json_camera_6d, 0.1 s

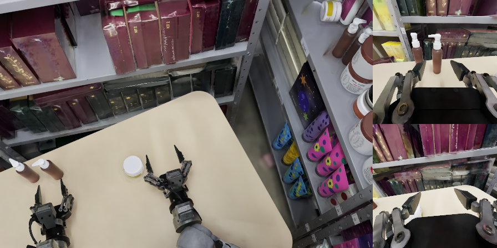R -77 83 1126, -34 -78 52, 94 -32 13, 87. L -397 179 1096, -30 -74 60, 95 -28 12, 64. Camera 1181, 0 -40 -92
{"right": {"position": [-0.077, 0.083, 1.126], "rotation": [-0.064, -0.536, -0.842, 0.938, -0.320, 0.133], "gripper": 0.087}, "left": {"position": [-0.397, 0.179, 1.096], "rotation": [-0.076, -0.606, -0.792, 0.951, -0.282, 0.125], "gripper": 0.064}}

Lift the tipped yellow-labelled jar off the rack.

{"right": {"position": [-0.010, 0.055, 1.116], "rotation": [-0.025, -0.530, -0.848, 0.987, -0.148, 0.064], "gripper": 0.088}, "left": {"position": [-0.397, 0.179, 1.096], "rotation": [-0.076, -0.606, -0.792, 0.951, -0.282, 0.125], "gripper": 0.064}}
